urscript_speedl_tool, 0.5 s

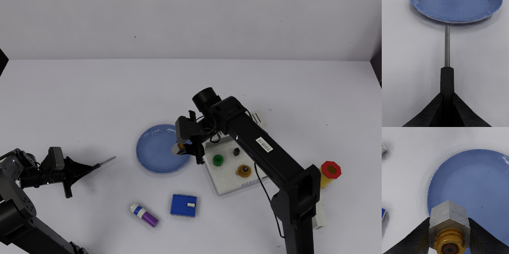R -36 748 381, -62 78 -8, -12 0 99, 34. L -340 834 344, 79 50 35, 42 -2 -91, 13. Camera 877, 0 85 52, 100 1 0

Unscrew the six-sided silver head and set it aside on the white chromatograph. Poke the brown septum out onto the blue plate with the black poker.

speedl(in_tool([0.085, 0.069, 0.200, 0.44, 1.00, -0.26]), a=5) # right
rq_move(192) # right
speedl(in_tool([0.040, 0.030, 0.064, 0.00, 0.07, -0.01]), a=5) # left
rq_move(254) # left
